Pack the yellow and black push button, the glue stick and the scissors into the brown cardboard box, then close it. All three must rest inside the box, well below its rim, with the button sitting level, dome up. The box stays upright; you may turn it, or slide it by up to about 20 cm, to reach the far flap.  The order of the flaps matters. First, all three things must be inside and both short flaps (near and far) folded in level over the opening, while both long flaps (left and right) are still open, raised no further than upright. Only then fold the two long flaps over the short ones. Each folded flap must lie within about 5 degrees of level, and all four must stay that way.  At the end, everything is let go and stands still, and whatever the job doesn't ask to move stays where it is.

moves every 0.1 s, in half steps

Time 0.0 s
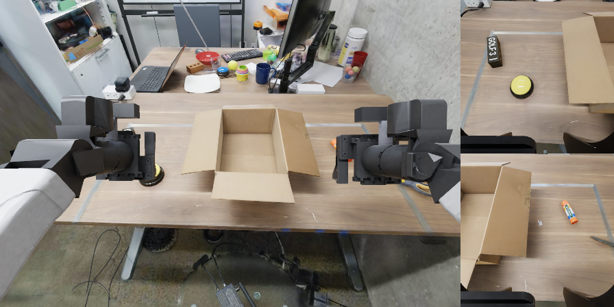C547 R570608330502571571600498499073 L443605331498571571600501502073

R513500506500510502476 L529502510498502498500
R528500514499520504477 L558504518497504495500
R540498520499528506488 L581506527495506495500
R540504520497528506509 L565516523493502495500
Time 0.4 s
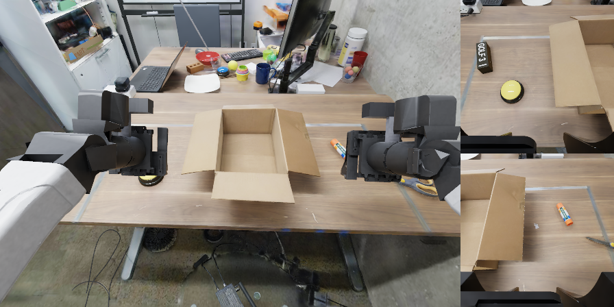C547 R573605331505569572600500493052 L452603333503570572600500496073

R539514522495530505500 L560524522489498494500
R541524522493532507500 L562524523489496494500
R547524523493536509500 L577520527489498494500
R542520520493532507500 L564522519488498496500
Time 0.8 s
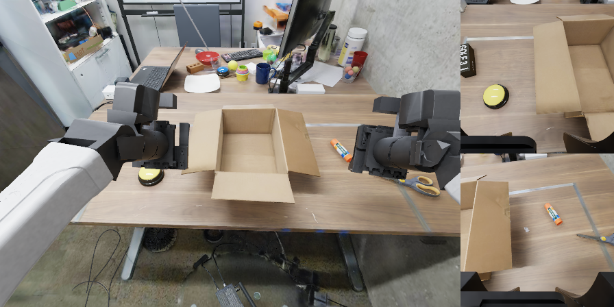C547 R579606334512570571598503480050 L463604338507571570600497492073

R542518520495532507500 L560524516488498496500
R541520522495534507500 L562526519486496496500
R549522523493538507500 L578528521486500496500
R542524520493532505500 L563530513486500498500
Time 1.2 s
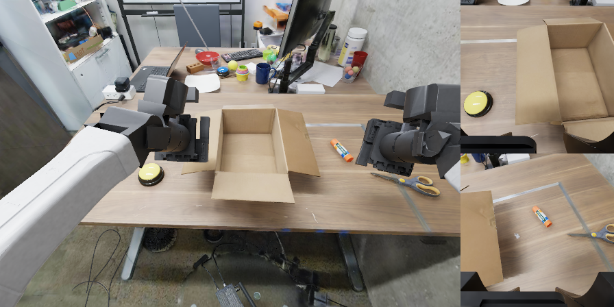C547 R584605337520570569594505467050 L474604342511571569599495489073

R542526518493532507500 L559534508484498498500
R542528516493534507500 L561532512484498498500
R548530519493538509500 L576532517482500498500
R541530514493532507500 L562536506482500500500
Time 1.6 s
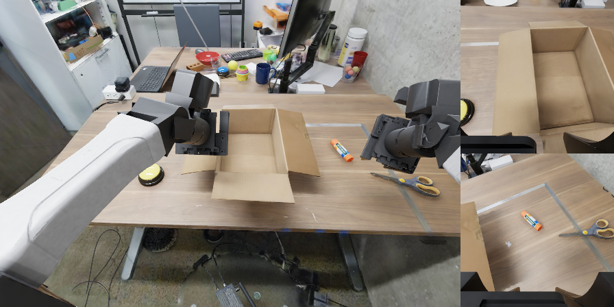C547 R589606339527570566589508455050 L486604347516571568599491486073

R539534511493532507500 L558542502480500501500
R541536514491534507500 L558544502477498503500
R546536518493538509500 L572542508478500501500
R541536514491532507500 L559544500479500503500
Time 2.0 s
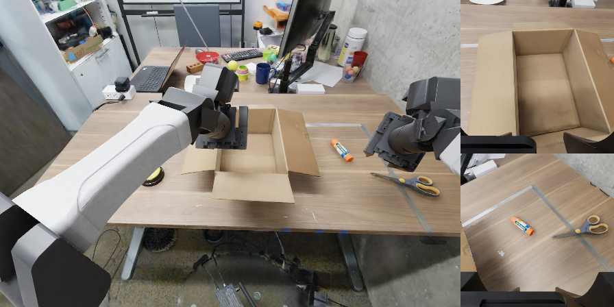C547 R594607342534571562582511443050 L498604351520572566598488484073

R539540507491534509500 L557548496477500503500
R539540507491534509500 L559548498477500503500
R545544510491538509500 L574546508477502503500
R538544503489532509500 L559548498479502503500
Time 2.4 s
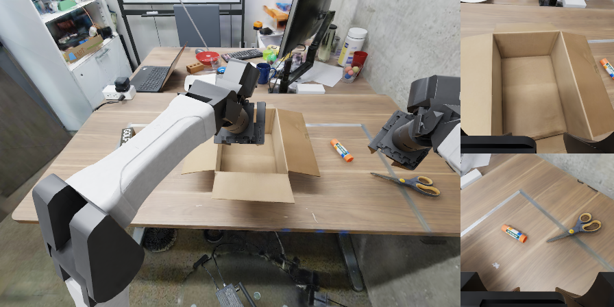C547 R600609345540571557573514433050 L509604356523573565597485482073

R538548501487534508500 L559552494477502505500
R538550501486534510500 L560556492475502505500
R542554504486538510500 L574552504475504503500
R535554497487532508500 L557556494475504505500
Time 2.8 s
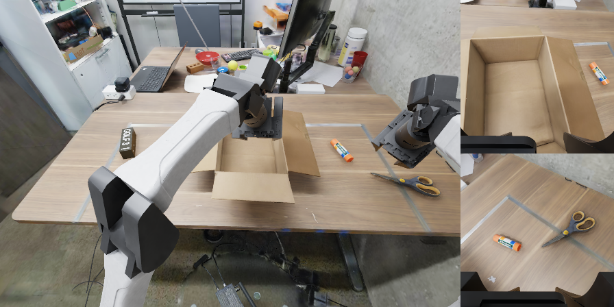C547 R605611348545573552562516424050 L520604360527572564596483479073

R541562498486538510500 L527560479475502509500
R546568500486546512500 L501560466474500511500
R557576508486556514500 L492554469477498509500
R562584506486560516500 L495548475481498507500
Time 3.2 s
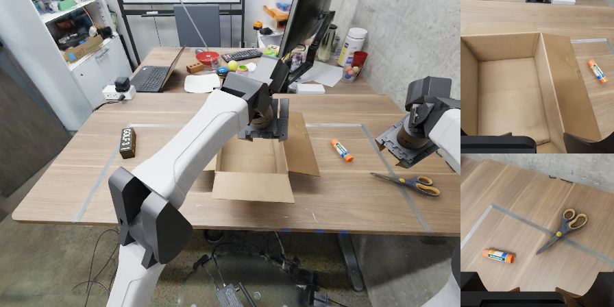C547 R611616352551575543546518413050 L523606360526574561596483479073

R560586502486560516500 L497548477481500507500
R561586498486560516500 L497548477481500507500
R559582498486562516500 L499544480483500506500
R557584498486562516500 L500536486487500504500
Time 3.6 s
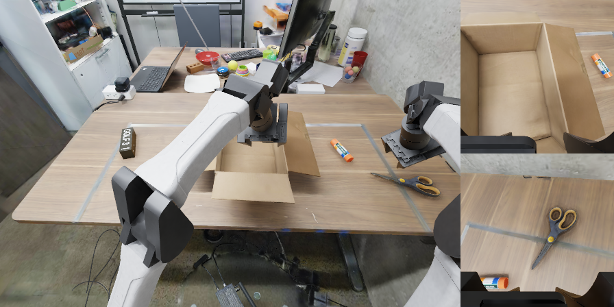C547 R621624356555578528520521404050 L522609358525578557597484481073

R538570487484546512500 L501522490492500503500
R533570482484542512500 L503514494
R529568480482540512500 L503510496
R532566488484540512500
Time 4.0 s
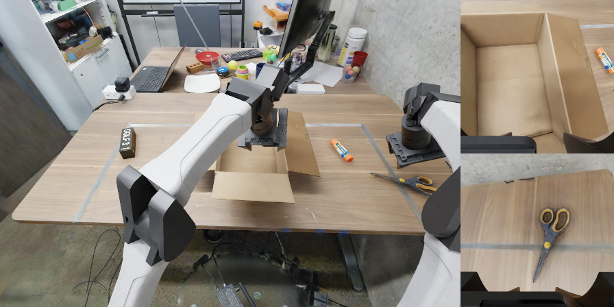C547 R626628359556581518500522402050 L522612357524581554597484481073

R525564481485532510500 L502496502
R520566472482528512500 L500496502
R516562470481524509500 L500496502
R519558478483524510500 L500496502
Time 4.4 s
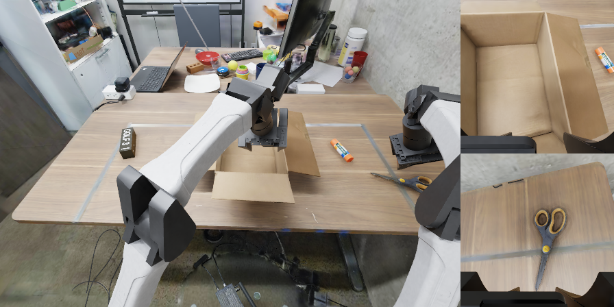C547 R629631360555582512489521403050 L522612357524581554597484481073

R517558478483522508500 L500496502
R515560476483520508500 L500496502
R514560474481520507500 L499496504
R515560476481520509500 L500496502
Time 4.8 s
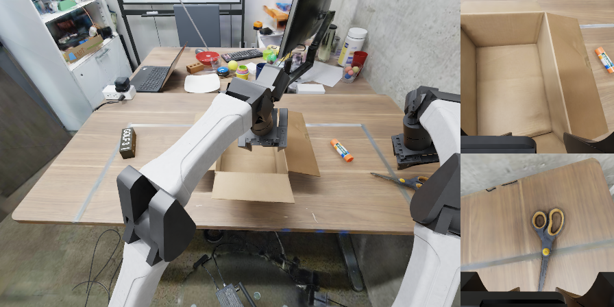C547 R631633361555583508482521404050 L522612357524581554597484481073

R513556476483518508500 L500496502
R508552471481514507500 L500496502
R503550466481510507500 L500496502
R502548472483508506500 L500496502
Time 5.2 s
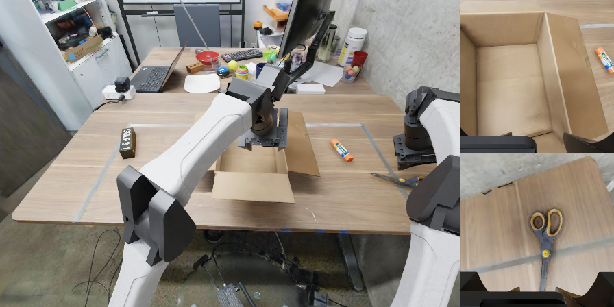C547 R632633361554584505478521405050 L522612357524581554597484481073

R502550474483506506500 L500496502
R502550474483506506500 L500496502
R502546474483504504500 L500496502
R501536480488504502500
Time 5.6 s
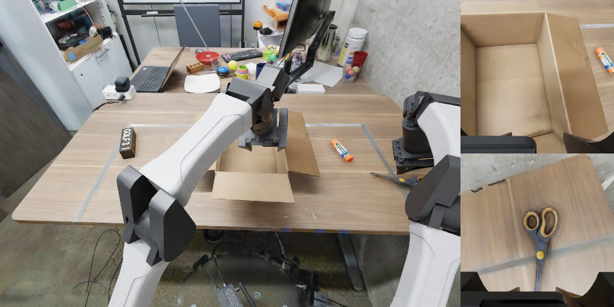C547 R632638359553585500475516404050 L522612357524581554597484481073

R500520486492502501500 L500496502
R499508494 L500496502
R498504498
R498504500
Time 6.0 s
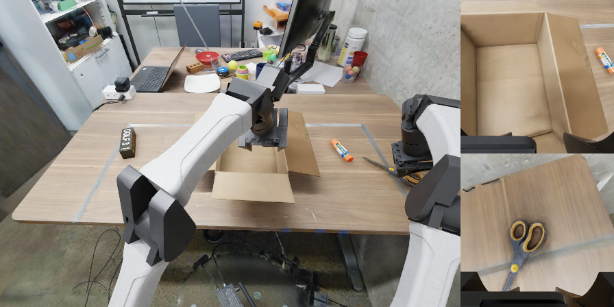C547 R633639358553585498474513404050 L522612357524581554597484481073

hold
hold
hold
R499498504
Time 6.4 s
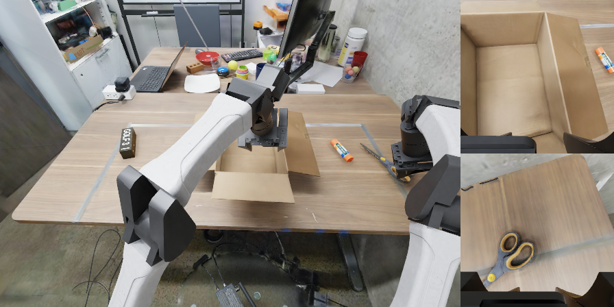C547 R632639357552585497474512404050 L522612357524581554597484481073

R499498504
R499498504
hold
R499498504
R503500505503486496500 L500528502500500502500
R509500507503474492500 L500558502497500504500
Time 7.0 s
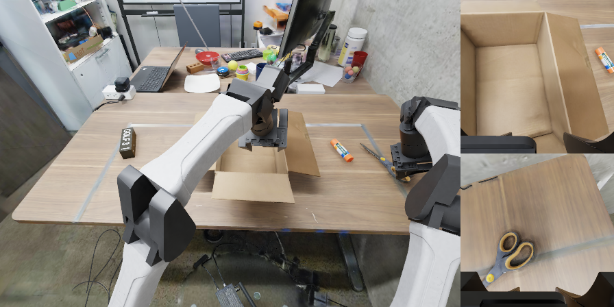C547 R632643357552585496476510403050 L522615357523581554597485481073

R511494508505470491500 L500568500
R519456521516464486500 L502564502495500503500
R527422536527458481500 L507550507500502500500
R529410540531462482500 L511536512502500498500
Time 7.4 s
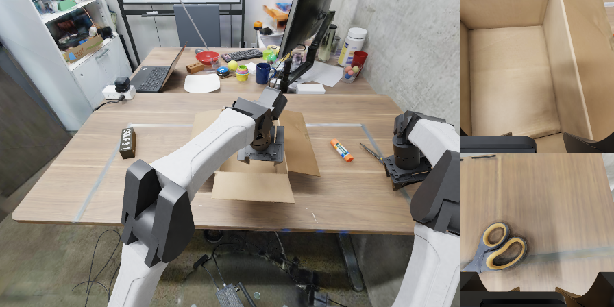C547 R632650354553585499491504400050 L522627356520585549598488482073

R529416542529456482500 L507546493493500505500
R525432540526450483500 L504548474484500512500
R519444535523442483500 L497538451477508517500
R519446535523440483500 L488532426471514522500
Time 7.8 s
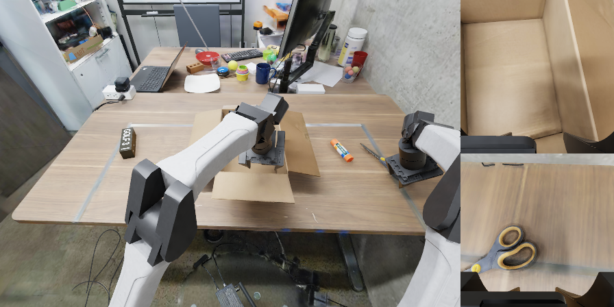C547 R635649355556582513512508401050 L522630354518587546598489481073

R523438541525438481500 L471520405466524528500
R524430546527436479500 L458508397464532529500
R518424545526450483500 L459504418470528524500
R516424543525450483500 L449500404466532526500
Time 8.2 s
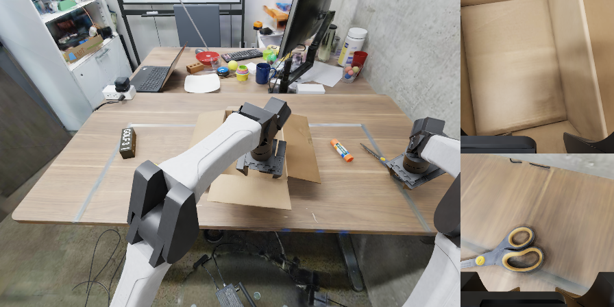C547 R638650356554579529535510407050 L519632346514592536596495474073

R515426540525448481500 L440492393462538529500
R510432532522456485500 L447490404466534526500
R512434528520454485500 L439486399469536522500
R514432530521448483500 L435478398473538519500
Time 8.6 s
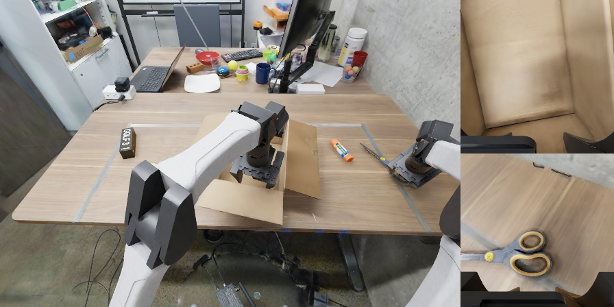C547 R640650358550576541552511415050 L513632337509597524592500462073

R510432528520456485500 L443478412478532515500
R511432526521452483500 L439476415482536512500
R510430528523448481500 L436478419487538508500
R506430527521456483500 L447482430489532505500
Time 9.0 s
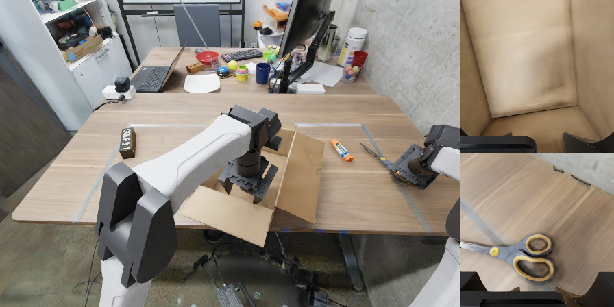C547 R641651358544574551567511427050 L504630326506599515586502449073

R508428527521452481500 L460460452500530498500
R510428530523448479500 L468444471509528493500
R508432527523446479500 L476424481514518488500
R509434521521446481500 L489406492518506484500
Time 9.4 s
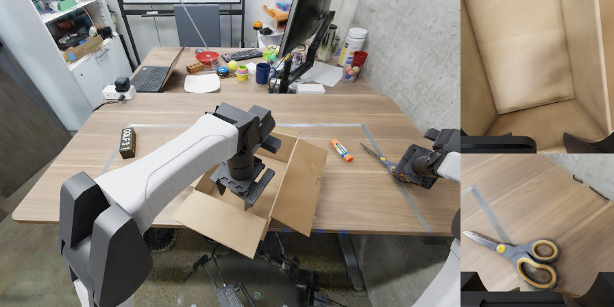C547 R643650360535571561581510442050 L501622322511598518580502441073

R509432521519450480500 L496404499518498484500
R507434523519450480500 L474414511516488488500
R505438525519450480500 L447422517514480490500
R505440525519452480500 L429434517509476493500
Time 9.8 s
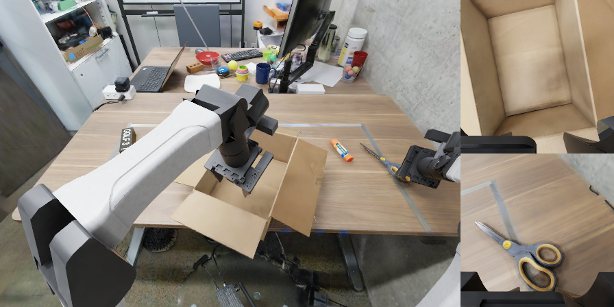C547 R644649360525568569591508458050 L498612326517594528583502444073

R509442525519454480500 L415452519505474497500
R510444528519454482500 L414466521502476498500
R510446528519454482500 L410478522500476502500
R510448528518462484500 L430484511498484502500
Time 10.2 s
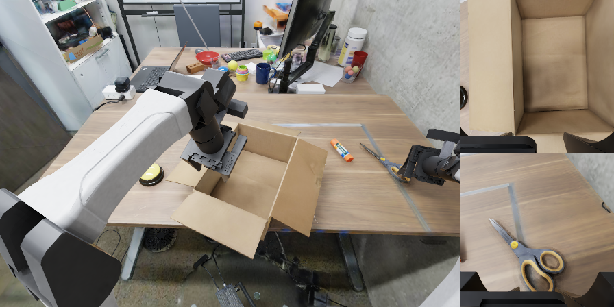C547 R645646361516564575597505475050 L486608332514593533590501457073

R507462523514462486500 L430484509497486504500
R505474521512460487500 L426484510499486504500
R505476519510458487500 L415484517499486504500
R504476515510466489500 L428484512499488504500
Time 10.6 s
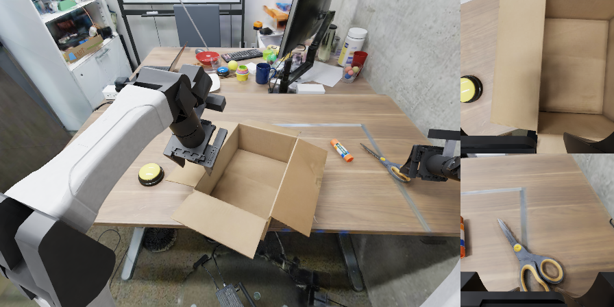C547 R647645363508561579599501489050 L475608336510593534594502467073

R503476510507466491500 L429484515500490502500
R500476512507462491500 L429486519500490502500
R502478512508458489500 L422488524500488502500
R501478508507466491500 L435492517498490502500
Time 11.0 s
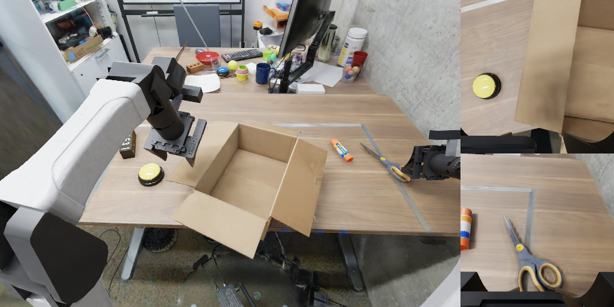C547 R648645364500560580600497503050 L463606341507592538597503476073

R499482506507464491500 L435504517495490503500
R499482506507462491500 L435516521492490503500
R501480510509460491500 L425520528490486503500
R499480506509466493500 L438518522492490501500
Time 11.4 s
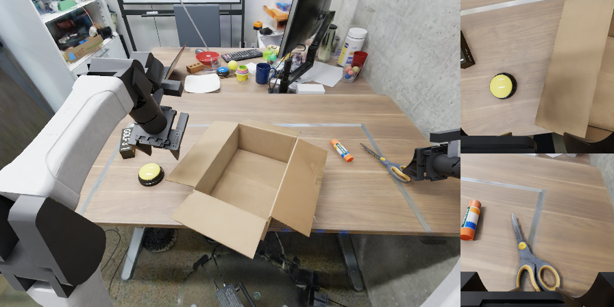C547 R649645364490559580598493517050 L453606346503592539599504484073

R499480506507466493500 L439528516488488500500
R497480506507462491500 L442536514486486500500
R499480508510460489500 L436548524484484498500
R495480503509466493500 L449544517484488498500
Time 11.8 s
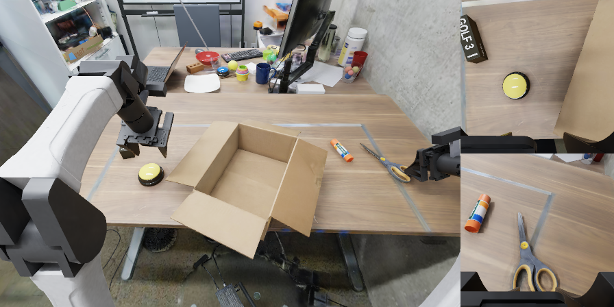C547 R650645365482558579595489530050 L443611350499593536600504494073

R494484503507466493500 L452552514482486498500
R493486507507464493500 L460558513482484496500
R492486511509462491500 L458570514480482495500
R491486507509468493500 L466560510482484496500
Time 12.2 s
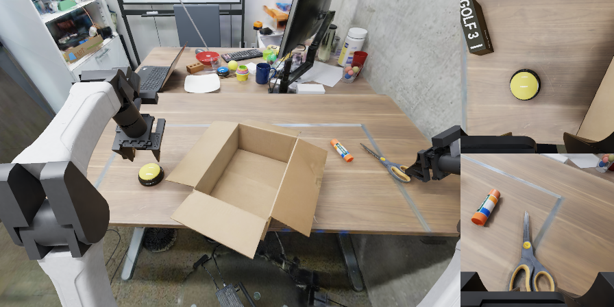C547 R651646367473558577589484543050 L436620353497596529600503500073

R480490515509474495500 L466564510489482494500
R472494528511478495500 L470566514495480495500
R468496544513478494500 L469578518499478496500
R472492543513482494500 L476574515499480496500
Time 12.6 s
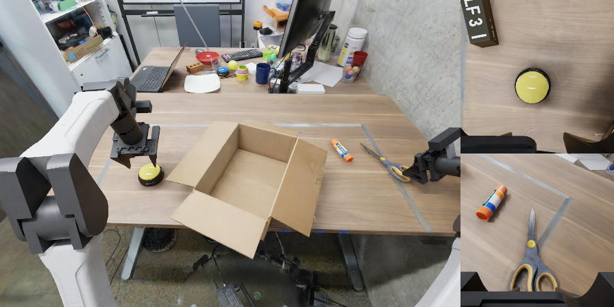C547 R650649367469559575586483549050 L431628353496597525600502509073

R464492556513484496500 L484556514498486498500
R462488559512486498500 L492534513500492498500
R467486562513490496500 L496524512500494498500
R474484557513492496500 L497522506
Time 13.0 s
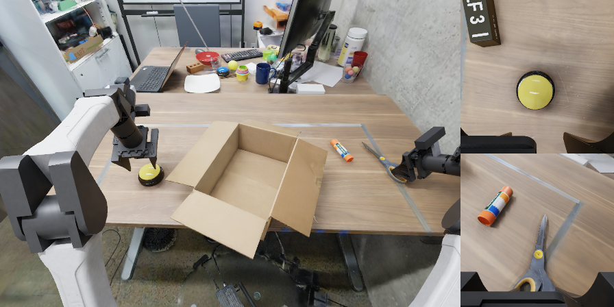C547 R644652373465559573583483553050 L430631355496596527599501512073

R481484550510496497500 L498522500496496499500
R488486545508496497500 L496524497494496499500
R493488539508498497500 L496522497494496499500
R493490535506498497500 L496520497494496499500
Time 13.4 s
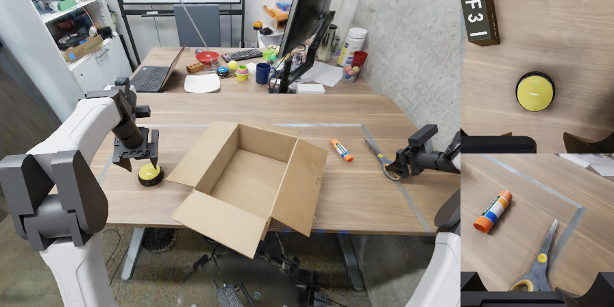C547 R643653377464558573583483553050 L430633355496597525599501513073

R494488529506498499500 L496510497
R496492530505498497500 L498502498
R494496525
R493498521
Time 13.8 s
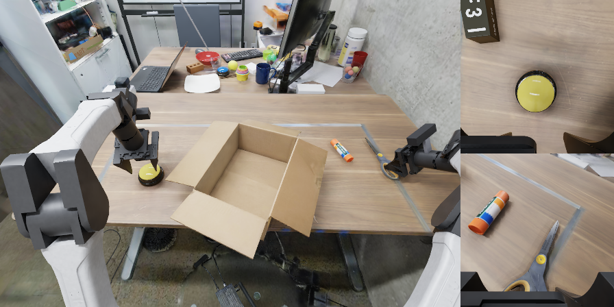C547 R643653378465557574583483553050 L430634355496597524599501514073

R491498519
R491498519
R492498517
R492496517
R492498517
R491498519
R492496517
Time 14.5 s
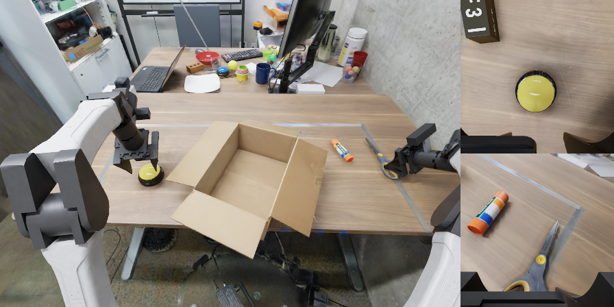C547 R643653379465557574583482553050 L430634355496597524599501514073

R492498515
R495498509
R499498504
R504498499
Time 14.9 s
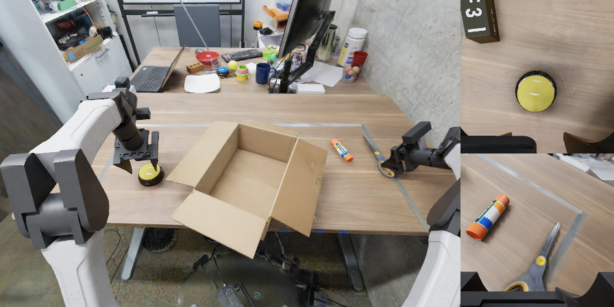C547 R641653381464557574582481554050 L430634355496597524599501514073

R507500495
R507498495
R507498495
R505498495
R505498497
R503500496
hold
R503478496502500500500 L497518508
R503458494504500499500 L494538515
R498448500502510502500 L491558523
R493438507501522504500 L490574529
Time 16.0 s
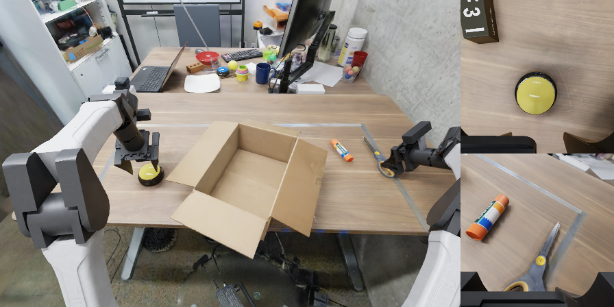C547 R641653381465557574583483553050 L430636356496597524599501514073

R490440517497536508500 L488576531
R489440523495544509500 L488570527
R483442534490548511500 L488554527
R478444539488548513500 L488542527
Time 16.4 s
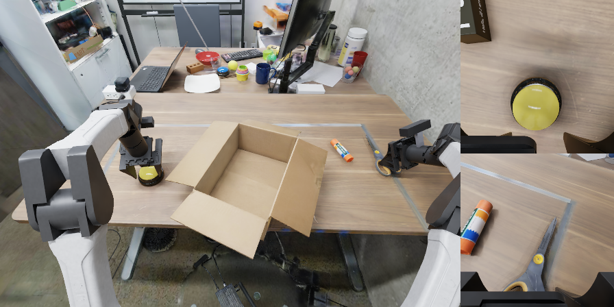C547 R640654383476562575593492536050 L429644358496597523599501514073

R481456534491538509500 L490532527
R488466531495528505500 L491528525
R496484518495520505500 L491522525
R503502506495514505500 L488514529
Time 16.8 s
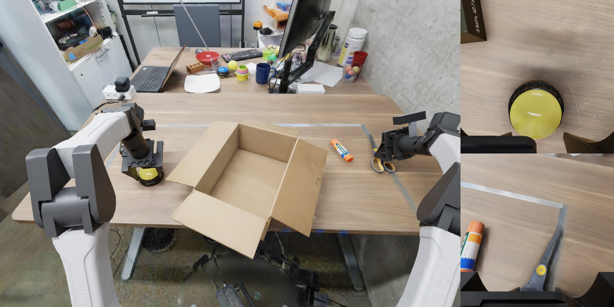C547 R638650388484563576597495524050 L429648359496598521599501514073

R504512503495510503500 L487506533508502501500
R500520498494506503500 L487502533508502501500
R500516500496504501500 L488502529506502501500
R500518500 L491504525506502501500
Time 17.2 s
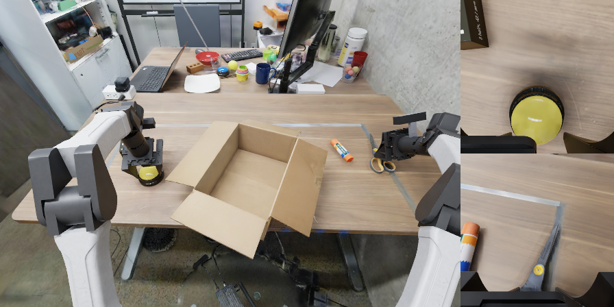C547 R638651388485564576598497522050 L428648361496597523599501515073

R498524500494502501500 L491506519
R498526500494502501500 L492508515
R498526498494502501500 L492508515
R495526493494502501500 L492508515
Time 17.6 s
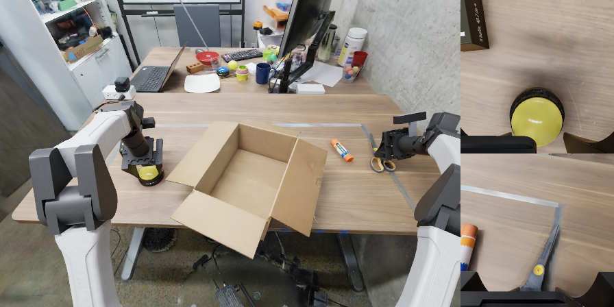C547 R639651389485563576598497521050 L428648362496597523599501515073

R495526493494500501500 L494506515
R495526493492500501500 L496502514
R495526493492500501500 L498498512
R495526493494500501500 L499498508
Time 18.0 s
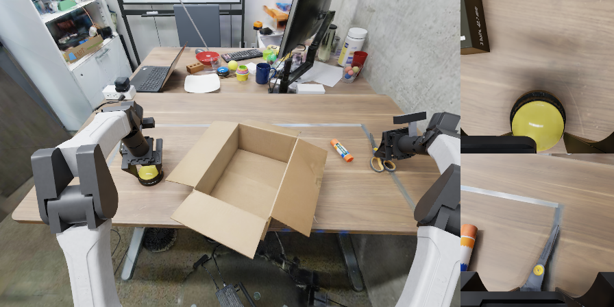C547 R639651389486563576598497521050 L427648363496597524599501514073

R493524493494500503500 L499500504
R493524493494500503500
R493524493494500503500
R493522493494500503500
R493522493494500503500
R493522493494500503500
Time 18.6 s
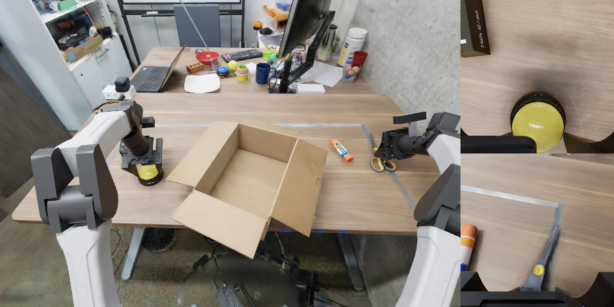C547 R639651389486563576598497521050 L427648363496597525599501514073

R493522493494500503500
R495522493494500503500
R495522493494500503500
R493522493494500503500
R493522491494500503500
